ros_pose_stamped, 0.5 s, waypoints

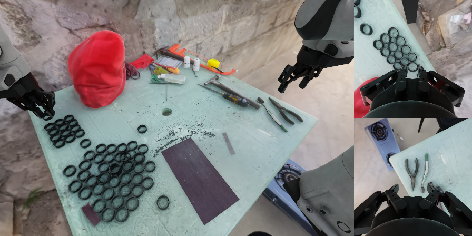R 323 -518 103, 0 0 -100, 0 100 0, 85. L 496 351 53, 0 1 -100, 17 99 1, 29. Camera -29 20 464, 66 -19 -73, -28 -96 0
right_pose: {position: {x: 0.3226, y: -0.5179, z: 0.1027}, orientation: {x: 0.001, y: -1.000, z: 0.002, w: 0.000}}
right_gripper: {position: 0.0846}
left_pose: {position: {x: 0.4959, y: 0.3510, z: 0.0530}, orientation: {x: 0.086, y: 0.996, z: 0.004, w: 0.001}}
left_gripper: {position: 0.0286}

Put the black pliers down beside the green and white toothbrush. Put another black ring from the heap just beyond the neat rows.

right_pose: {position: {x: 0.3227, y: -0.5181, z: 0.1024}, orientation: {x: 0.001, y: -1.000, z: 0.001, w: 0.000}}
right_gripper: {position: 0.0845}
left_pose: {position: {x: 0.5102, y: 0.3704, z: 0.0430}, orientation: {x: 0.087, y: 0.996, z: 0.002, w: 0.000}}
left_gripper: {position: 0.0003}
